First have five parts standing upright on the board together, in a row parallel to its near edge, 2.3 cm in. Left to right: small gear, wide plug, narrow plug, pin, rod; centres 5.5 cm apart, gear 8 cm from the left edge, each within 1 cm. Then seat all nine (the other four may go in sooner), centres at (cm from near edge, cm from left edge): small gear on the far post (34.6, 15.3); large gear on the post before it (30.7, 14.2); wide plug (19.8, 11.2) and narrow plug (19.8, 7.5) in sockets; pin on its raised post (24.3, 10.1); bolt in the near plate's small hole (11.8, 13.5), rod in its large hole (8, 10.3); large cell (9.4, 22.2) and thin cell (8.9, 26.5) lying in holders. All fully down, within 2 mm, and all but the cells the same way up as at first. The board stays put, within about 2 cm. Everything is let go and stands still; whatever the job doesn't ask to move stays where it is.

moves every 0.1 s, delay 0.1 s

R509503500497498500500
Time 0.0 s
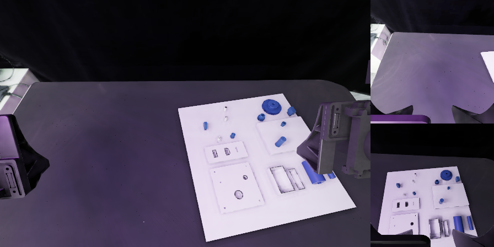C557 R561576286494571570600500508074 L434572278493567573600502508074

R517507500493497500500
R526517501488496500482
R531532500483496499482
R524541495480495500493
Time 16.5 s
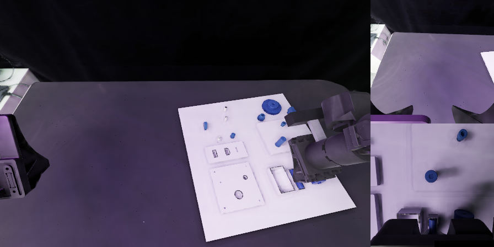C557 R573619285495597522598501519011 L434572278493567574600502508074

R507455502507502500490
R506454502509502499490
R505454500509502499490
R504471495505502500490
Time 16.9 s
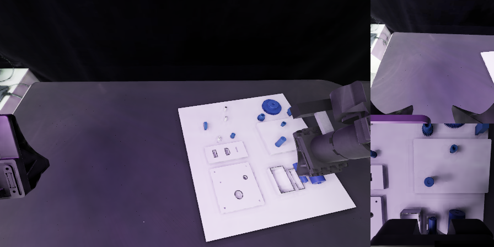C557 R574612288496596528598499518011 L434572278493567574600502508074

R504486492501502500490
R503496490498502500490
R503500490
R503503489497502501490
R503506489497502501490
R503509489496502501490
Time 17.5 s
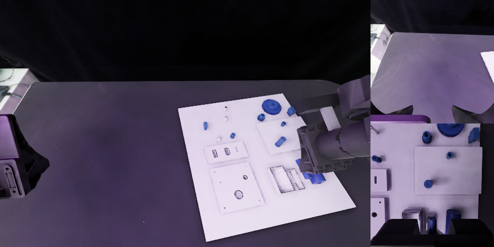C557 R574611288496596529598499518011 L434572278493567574600502508074

R500506490497500501490
R496502492
R496499493
R496498493
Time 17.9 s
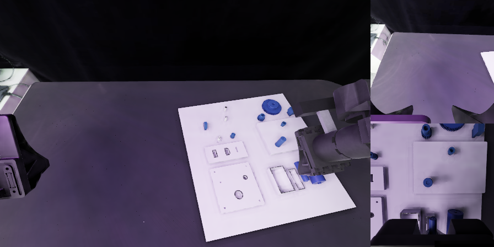C557 R574613288496596527598499518011 L434572278493567574600502508074

R498498492
R498499492
R498499492
R498498492
R498499491
R498499491
R498499491
R498498492
R498498492
R498497493
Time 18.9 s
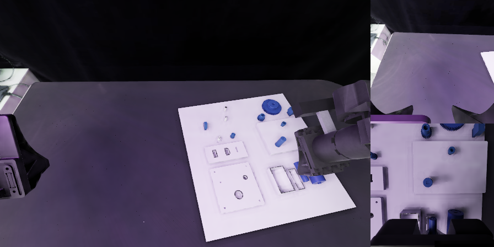C557 R574613287496596527598499518011 L434572278493567574600502508074

R498497493
R498497493
R498497494
R498496494
R498496494
R498496494
R498496494
R498496494
R498496494
R498495495
R499494497
R499494497
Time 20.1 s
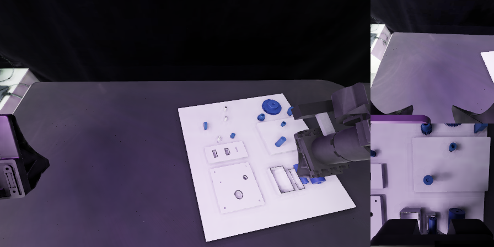C557 R574614286496597526598500517011 L434572278493567574600502508074

R499494497
R498487497503499500490
R498481498506499499490
R498483497506499499490
R498488497504499500490
R499498497
R499504498499499500490
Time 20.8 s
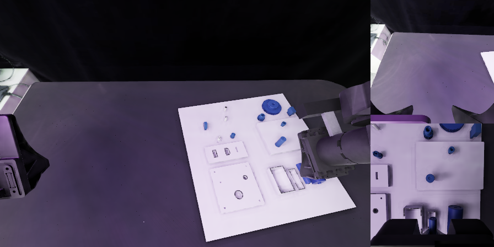C557 R573611285496596529598499518011 L434572278493567574600502508074

R499506499
R499506501499499500490
R499508501498499500490
R499510501497499500490
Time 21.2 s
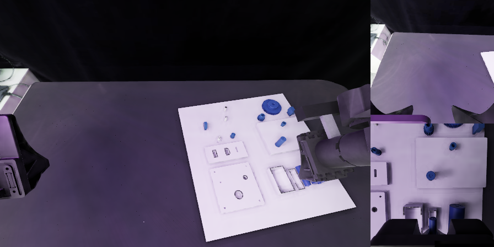C557 R573612284496596528598499518011 L434572278493567574600502508074

R499510501
R500508501
R500505502
R500504502
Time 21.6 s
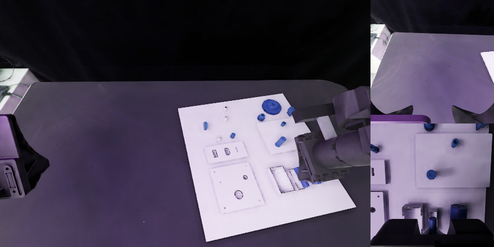C557 R573614284496596526598500518011 L434572278493567574600502508074

R500504502
R500504502
R500504502
R500503502
R500502501
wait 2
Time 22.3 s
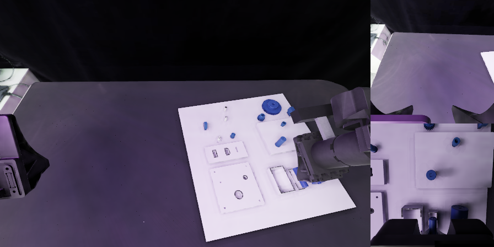C557 R573615285495596526598500518011 L434572278493567574600502508074

hold
R500496506502500500490
R501492511504500500490
R501493511503500500490
R501493511503500500490
R501494511
R501493511503500500490
R501494509503500500490
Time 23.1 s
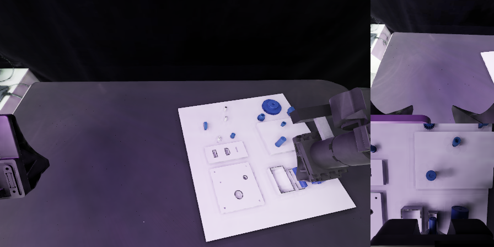C557 R573615284495597525598500518011 L434572278493567574600502508074

R501495506
R500497504502500500490
R500499501501500500490
hold
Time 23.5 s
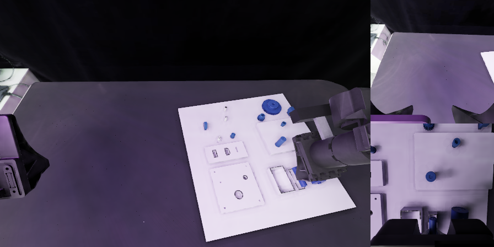C557 R573615285495597526598500518011 L434572278493567574600502508074

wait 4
R500502499499500500490
R500504499498500500490
R500507498497500500490
R500510497496500500490
R500509498496500500490
R500507498497500500490
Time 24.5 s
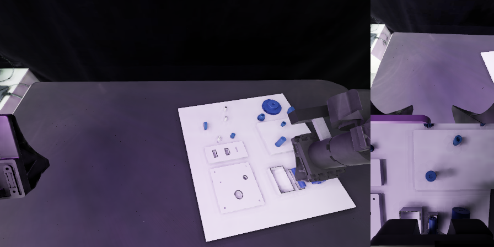C557 R573617285495597524598500518011 L434572278493567574600502508074

R500505499
R500504500
R500504499
R500505499
R500504499
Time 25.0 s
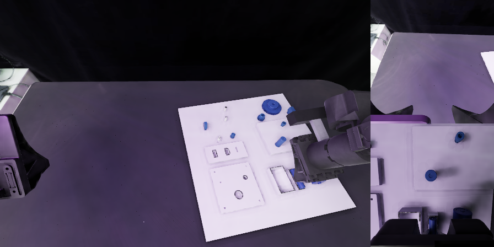C557 R573618284495597523598501518011 L434572278493567574600502508074

R500504499
R500503500
R500503500
R500503499
R500503500
R500503499
R500503500
R500503500
R500503500
R500503500
R500503500
R500502500
hold
